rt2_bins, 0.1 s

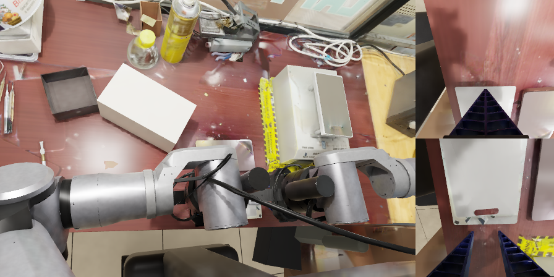R 178 -148 26, 0 5 -100, 100 -2 0, 42. L 183 44 27, 0 -5 -100, 100 -2 0, 0. Camera 146 211 717, 26 -28 -93, -7 -96 27

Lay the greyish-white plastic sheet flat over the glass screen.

0 128 128 124 128 128 128 155 128 128 124 128 128 128 255
